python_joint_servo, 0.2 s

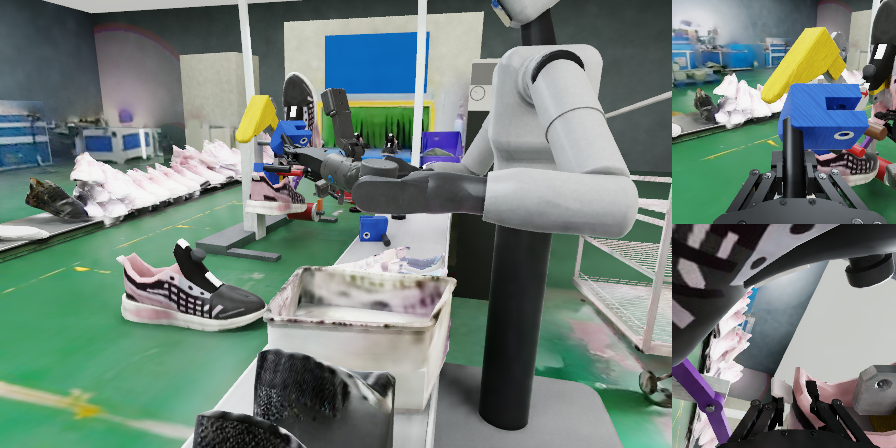R joints 28 10 -52 -84 -102 49 29, 609 -79 167, 99 -13 5, 0 36 93, 17. L joints 15 49 -11 -102 -56 -7 -34, 486 292 251, 80 -58 16, -59 -81 0, 17. Camera 146 1144 328, 27 -93 -25, -96 -28 1
right.servo_j([0.483, 0.175, -0.899, -1.465, -1.773, 0.858, 0.512])
right.gripper.move(0.017)
left.servo_j([0.255, 0.862, -0.184, -1.787, -0.970, -0.122, -0.602])
left.gripper.move(0.017)

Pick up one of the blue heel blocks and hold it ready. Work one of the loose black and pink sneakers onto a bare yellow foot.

right.servo_j([0.450, 0.186, -0.869, -1.479, -1.653, 0.822, 0.415])
left.gripper.move(0.000)
